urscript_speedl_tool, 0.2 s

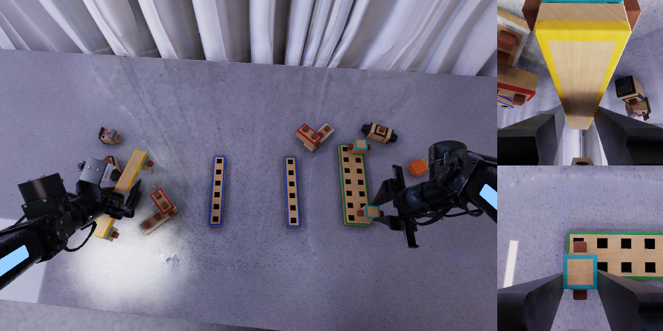R 279 641 177, -35 94 3, 5 -2 100, 31. L -320 633 226, 18 77 61, -96 1 27, 31. Camera 709, -2 91 42, 100 2 0

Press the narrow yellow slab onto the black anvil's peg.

speedl(in_tool([0.001, -0.001, -0.002, 0.00, 0.00, 0.00]), a=5) # right
rq_move(203) # right
speedl(in_tool([0.000, 0.000, 0.000, 0.00, 0.00, 0.00]), a=5) # left
rq_move(202) # left
